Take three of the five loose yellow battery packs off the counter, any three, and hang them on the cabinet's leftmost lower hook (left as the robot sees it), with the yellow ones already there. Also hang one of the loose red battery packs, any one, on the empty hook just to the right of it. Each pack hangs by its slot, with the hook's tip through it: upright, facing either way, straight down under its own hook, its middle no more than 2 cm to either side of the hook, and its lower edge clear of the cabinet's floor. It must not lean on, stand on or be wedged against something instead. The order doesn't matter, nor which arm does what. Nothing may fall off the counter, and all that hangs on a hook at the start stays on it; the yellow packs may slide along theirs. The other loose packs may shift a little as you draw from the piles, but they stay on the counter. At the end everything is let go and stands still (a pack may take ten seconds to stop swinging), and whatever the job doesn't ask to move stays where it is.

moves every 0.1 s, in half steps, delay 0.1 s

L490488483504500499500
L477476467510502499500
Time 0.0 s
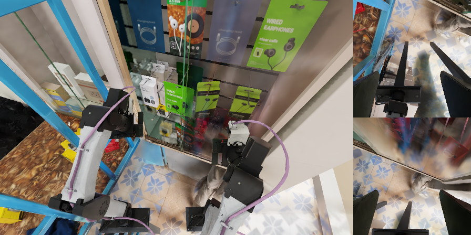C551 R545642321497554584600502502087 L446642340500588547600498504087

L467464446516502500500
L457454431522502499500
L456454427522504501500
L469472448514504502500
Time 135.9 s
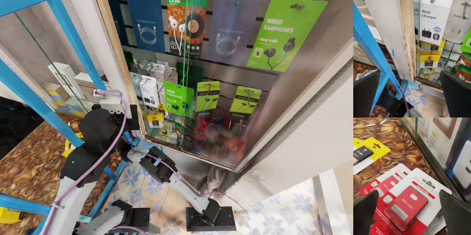C551 R387697377423506563564500577087 L446611347498518598600507501086

R492524497496498497500
R494520499
R492512501
R492512501498500498500
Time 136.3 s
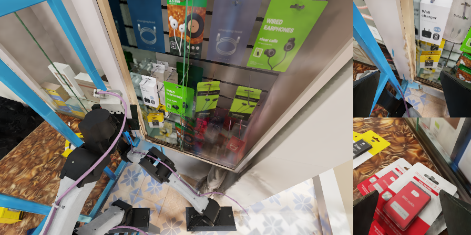C551 R386701377423508563563501578087 L446611347498518598600507501086

R494514501
R496510499
R498504498
R499504496
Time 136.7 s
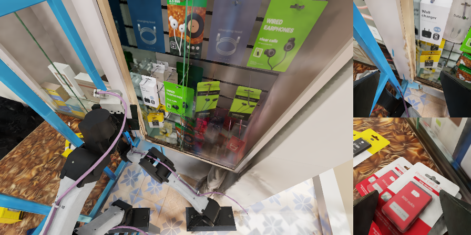C551 R385703378423509563563501578087 L446611347498518598600507501086

R499504496
R499504496
R499504496
R500504498
R500504498
R500504498
R500504498
R500504500
R502504500
hold
R500504500
R500504500
R500504500
hold
R500504500
R500504500
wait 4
R500502500500500498460
R500502500500500498460
R502502502500500498460
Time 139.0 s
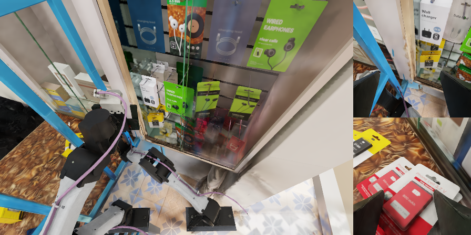C551 R385703377422509562563501578070 L446611347498518598600507501086

R502502502500500498460
R502502500500500498460
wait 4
R503490496505500505490
R505480491509500511490
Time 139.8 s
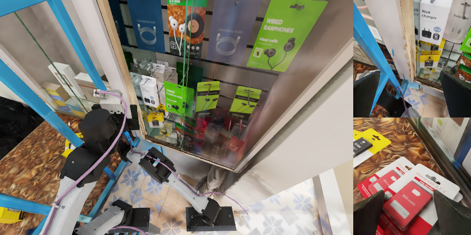C551 R385703377422509562563501578070 L446611347498518598600507501086

R507470479514500516490
R509458473519502520490
R505458475514502514490
R499458480509500507490
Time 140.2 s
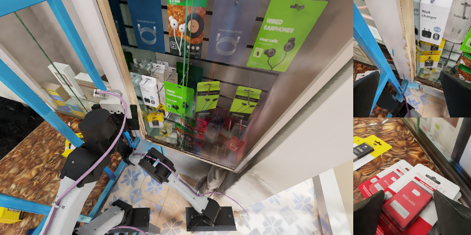C551 R386703376422499563563502578071 L446611347498518598600507501086

R498458484507500505490
R496458484507498505490
R496458484507498505490
R496458486505498505490
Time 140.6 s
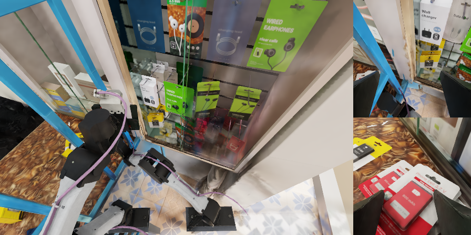C551 R387703376423498563563501577071 L446611347498518598600507501086

R496458488504498503490
R495458491505500505490
R496460497505500505490
R499464504505502505490
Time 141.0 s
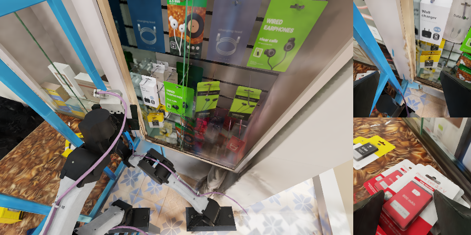C551 R386702373422498563563501578071 L446611347498518598600507501086

R501474508
R503486508
R503492506
R501494506
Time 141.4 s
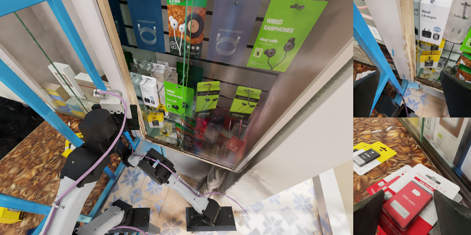C551 R386698373422496563563500578071 L446611347498518598600507501086

R501496506
R501496504
R501496504
R501496504
R501496504
R500496502
R498496502
R498496500
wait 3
R496498488502496500490
R495498476504494499490
R498504456510488497490
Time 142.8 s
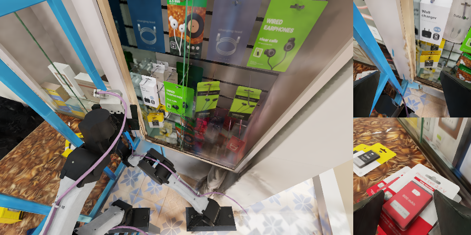C551 R386697373423494563563500578071 L446611347498518598600507501086

R500514436511482492490
R511530412514476486490
R519540399518470482490
R524544402518468482490
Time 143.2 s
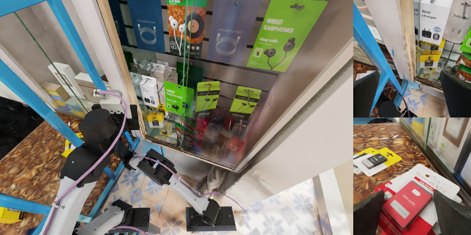C551 R388695367419488558559494581071 L446611347498518598600507501086

R541538416518470480490
R557530426516472480490
R568520433516474480490
R550516451510480485490
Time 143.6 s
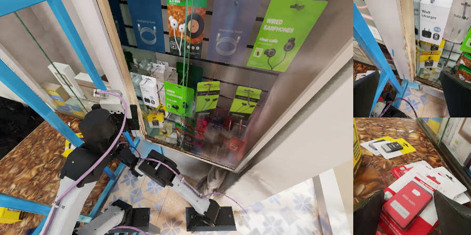C551 R395697355412488546547483586071 L446611347498518598600507501086

R553514455510484483490
R564516451512486480490
R575510444514486480490
R555510459510490485490
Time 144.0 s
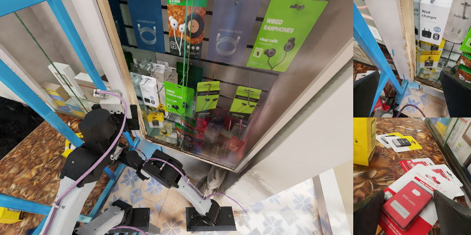C551 R403694347408491539540474588071 L446611347498518598600507501086

R553508459510494483490
R563512454510498481490
R571508442511500478490
R553510457508502483490
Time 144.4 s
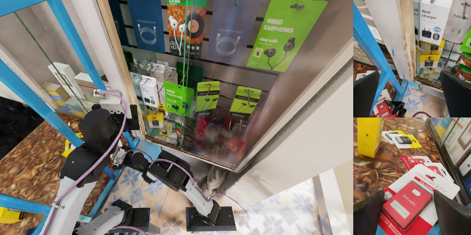C551 R412690341407493536537466587071 L446611347498518598600507501086

R554510465508508485490
R569516469506514483490
R585512471508520481490
R562510480506516485490
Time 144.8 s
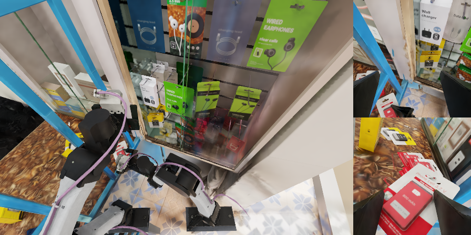C551 R422685336409494540539459582071 L446611347498518598600507501086

R564510494504520485490
R573520503502524482490
R587516505504528481490
R567514505502522486490
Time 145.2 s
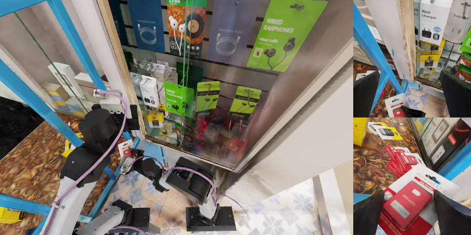C551 R431679336413494549546454576071 L446611347498518598600507501086

R570518513502524486490
R579524520502528484490
R590518523504532483490
R569522521502526486490
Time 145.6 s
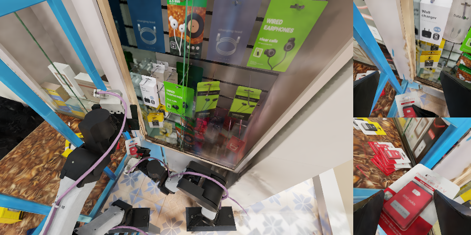C551 R441674337419493559554449567070 L446611347498518598600507501086

R572524527500526486490
R579530532500530484490
R593522536502534484490
R568526525500524486490
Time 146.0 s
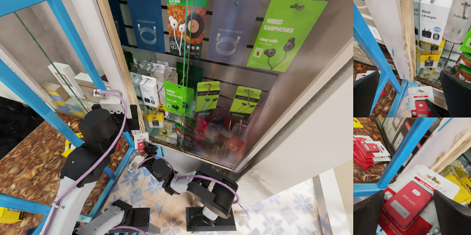C551 R451669342428490569562446557070 L446611347498518598600507501086

R567532532500524484490
R570540539502524482490
R579538546502528482490
R563538532500522484490
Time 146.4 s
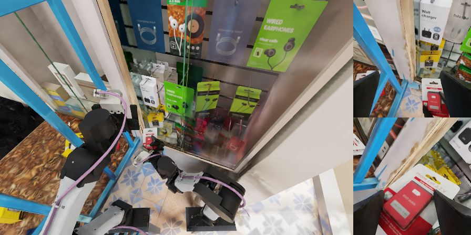C551 R460667348438488578568442546070 L446611347498518598600507501086

R546542530500512486490
R534550532500506486490
R526560533498504484490
R513576524493498481490
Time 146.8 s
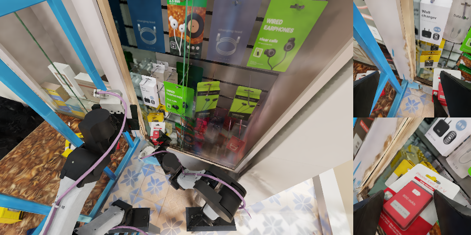C551 R468664355446483583572440535070 L446611347498518598600507501086

R509570519493496481490
R506562515494496483490
R504560514492496485490
R502558514492496487490
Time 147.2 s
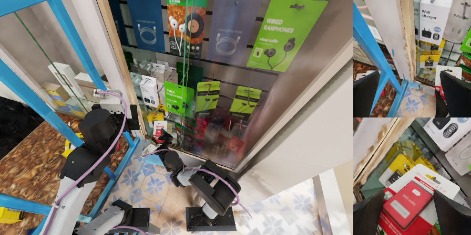C551 R470667359447484583570437533070 L446611347498518598600507501086

R502554514494496489490
R502552516494498489490
R499550510492498489490
R497544506492496489490
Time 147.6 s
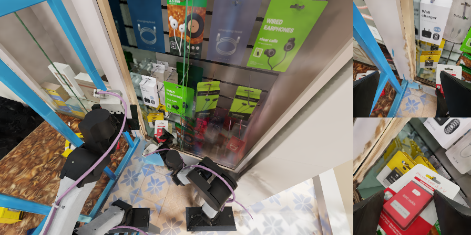C551 R471669361447484583569435532070 L446611347498518598600507501086

R497538504493496491490
R497538504493496493490
R496538503493498493490
R496540503491498493490
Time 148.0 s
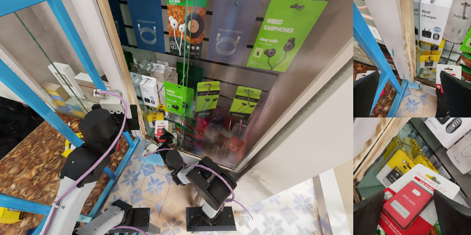C551 R471670361446485583568435533070 L446611347498518598600507501086

R496534503493498493490
R498520500496498497490
R500514500
R500510500
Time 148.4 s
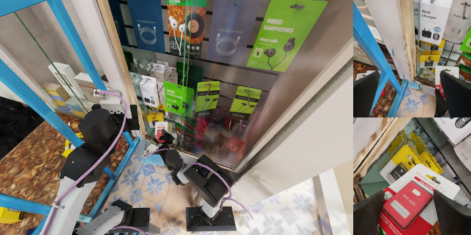C551 R471673361445488583567434535070 L446611347498518598600507501086

R502508500
R502506500
hold
hold
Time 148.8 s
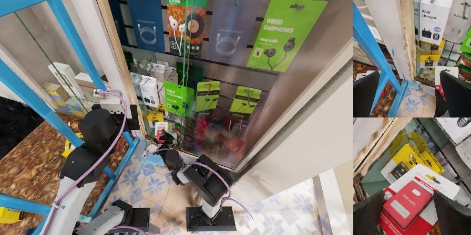C551 R471674362445489583566434535070 L446611347498518598600507501086

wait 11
R503504504
R503506510502500498490
R504508514
R502506514
R502500514
R500494512506498499490
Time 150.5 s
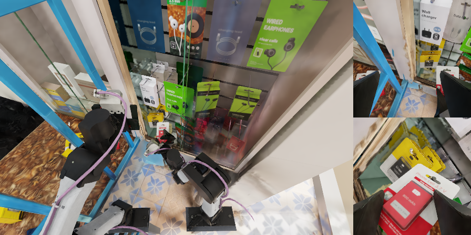C551 R473677363445490583565433535070 L446611347498518598600507501086

R495492509506498499490
R493490507506498499490
R495488507
R495486507
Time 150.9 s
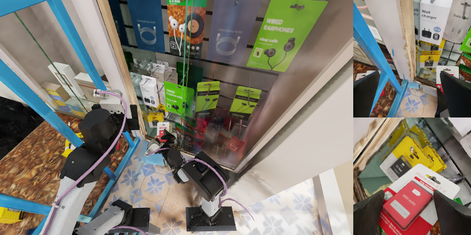C551 R473678364444490583565433536070 L446611347498518598600507501086

R497486506
R497486506
R497486506
R495486505
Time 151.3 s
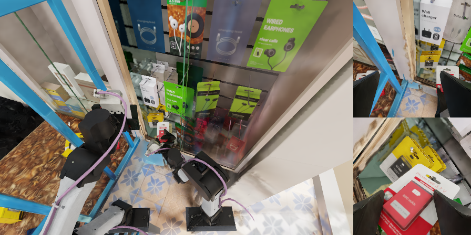C551 R473678364444490582564432536070 L446611347498518598600507501086

R495486505
R496490503
R498494500
hold
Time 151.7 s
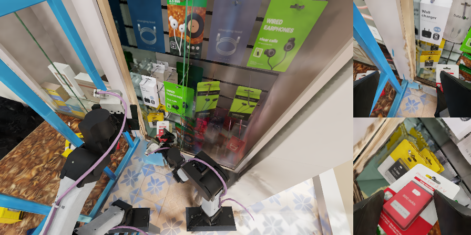C551 R472676365444489582565432534070 L446611347498518598600507501086

hold
R501502506
R501504510
R504506512
R504508512502498500490
R504506514
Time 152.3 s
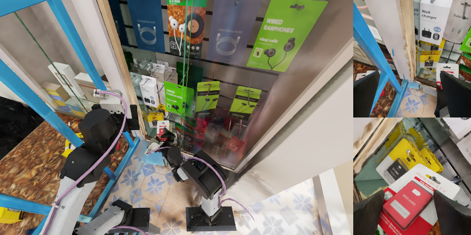C551 R473676366445488583565432534070 L446611347498518598600507501086

R502510512502498498490
R501506506
hold
hold
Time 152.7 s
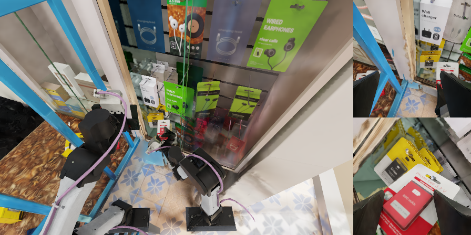C551 R473677368444487582565431533070 L446611347498518598600507501086

hold
hold
R501504504
R501506508
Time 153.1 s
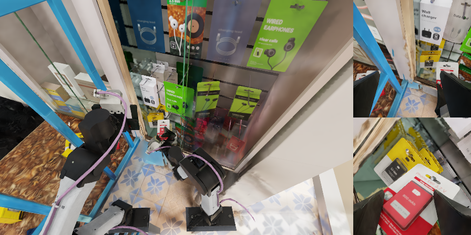C551 R473677368444487582565431533070 L446611347498518598600507501086

R502510512502500498490
R504512512
R501512510502502498490
R501512510501506496490
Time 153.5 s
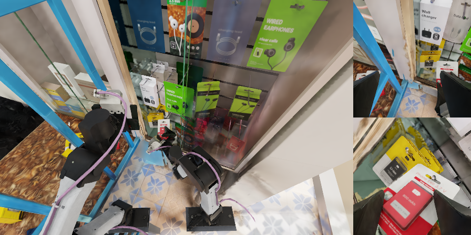C551 R473679370444487582564431533070 L446611347498518598600507501086

R501512510503508494490
R503512510503508494490
R506510513505512493490
R504508516505514491490
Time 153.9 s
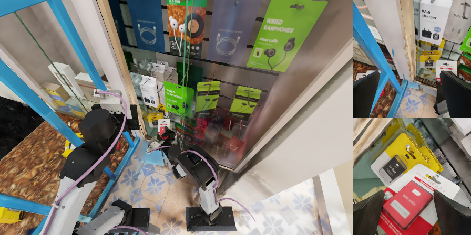C551 R473680372446486583563428529070 L446611347498518598600507501086

R504508514503514492490
R505504507501510496490
R502504502500506498490
R500504498
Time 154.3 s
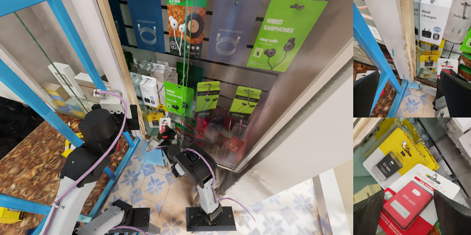C551 R474681374449486585562426525070 L446611347498518598600507501086

R500504498
R497504496
R497504496
R496504497
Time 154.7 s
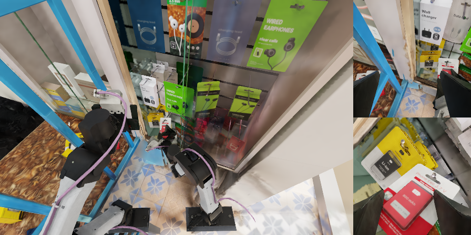C551 R475681374450486586562426524070 L446611347498518598600507501086

R497504496
hold
hold
hold
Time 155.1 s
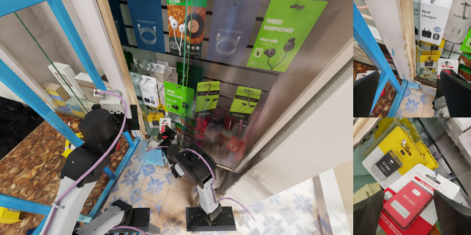C551 R474681374451486586562426524070 L446611347498518598600507501086

R500502498500500498516
R500502500500500500516
R500502500500500500514
hold
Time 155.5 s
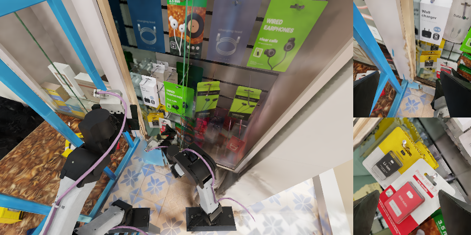C551 R474681374451486586562426524085 L446611347498518598600507501086

hold
hold
hold
hold
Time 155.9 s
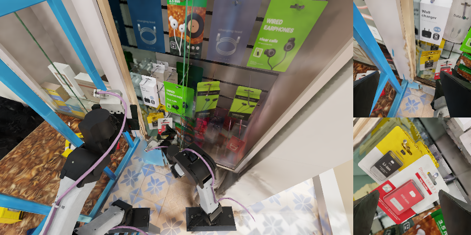C551 R474681374450487586562426524085 L446611347498518598600507501086

R493494479498500500500
R487488459496500501500
R481480434494500501500
R486468423
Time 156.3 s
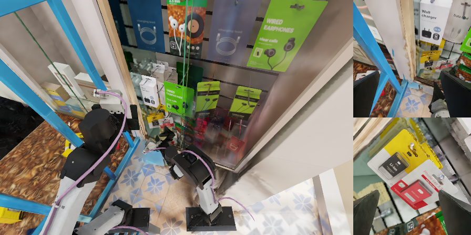C551 R470682369449489585561425527085 L446611347498518598600507501086

R492464424499504504500
R503478449497506504500
R511486458498508502500
R511490462500508500500
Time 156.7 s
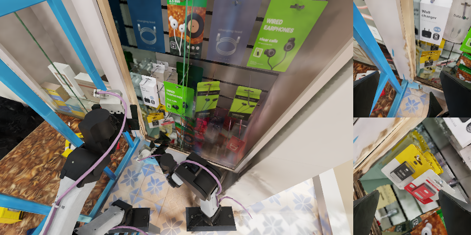C551 R467677359448488585562427528085 L446611347498518598600507501086

R507490459
R508486465
R510486470502506500500
R513488474
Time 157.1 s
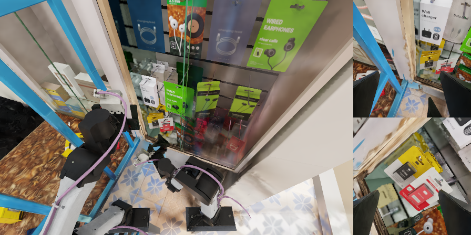C551 R465676354449488585563427527085 L446611347498518598600507501086

R513492478502504498500
R511490478
R509492479
R509490479504502497500
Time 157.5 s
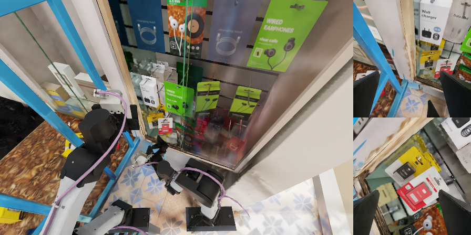C551 R464675351450488586562426526085 L446611347498518598600507501086

R512492484
R515492488
R515494492
R513494492
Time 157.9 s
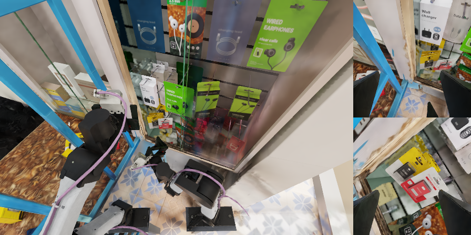C551 R464675350450487586562425525085 L446611347498518598600507501086

R513492492
R513494492
R509492495
R503496496
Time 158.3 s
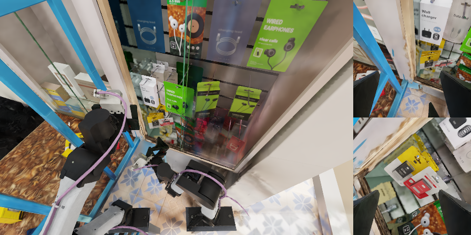C551 R465675349451487586562425524085 L446611347498518598600507501086

hold
hold
hold
hold
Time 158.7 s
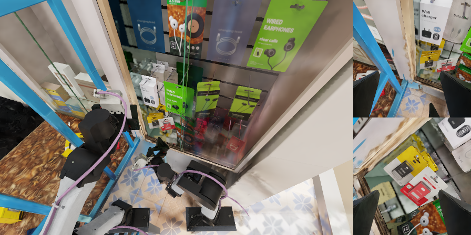C551 R466674349451487586562425524085 L446611347498518598600507501086

hold
hold
hold
hold
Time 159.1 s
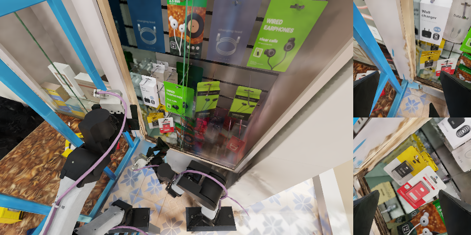C551 R466674348451487586562425524085 L446611347498518598600507501086

hold
hold
hold
hold
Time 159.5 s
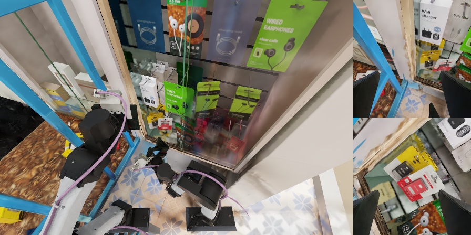C551 R466674348451487586562425524085 L446611347498518598600507501086

hold
hold
hold
hold
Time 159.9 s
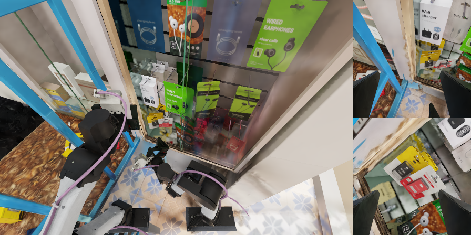C551 R466674348451487586562425524085 L446611347498518598600507501086

hold
hold
hold
hold
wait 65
done
